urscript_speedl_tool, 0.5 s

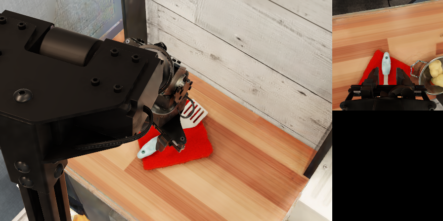R -14 572 310, -9 99 8, -67 -12 73, 30. Camera 618, 0 86 52, 100 0 0

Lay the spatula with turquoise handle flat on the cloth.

speedl(in_tool([0.000, 0.012, -0.070, -0.02, -0.03, -0.05]), a=5)
rq_move(0)
